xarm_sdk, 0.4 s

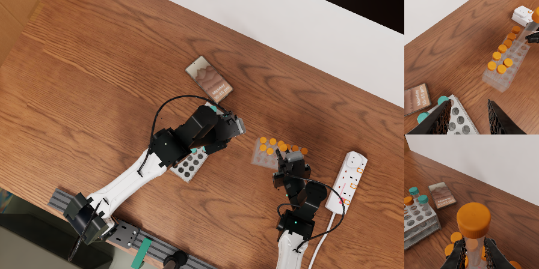R 420 -135 207, 72 61 -32, 65 -76 4, 15. L 404 23 265, 55 -50 -67, -71 -71 -4, 32. Camera 159 -11 1470, 16 8 -98, 44 -90 0
right.set_servo_cartesian([420.4, -135.1, 206.8, 173.2, -71.1, 47.4])
right.set_gripper_position(140)
left.set_servo_cartesian([404.0, 22.7, 265.5, -176.3, -47.8, -47.7])
left.set_gripper_position(312)

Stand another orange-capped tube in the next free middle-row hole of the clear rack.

right.set_servo_cartesian([426.3, -140.8, 161.7, 177.9, -69.3, 40.0])
right.set_gripper_position(91)
left.set_servo_cartesian([436.2, 76.3, 183.2, -180.0, -48.1, -7.5])
left.set_gripper_position(311)
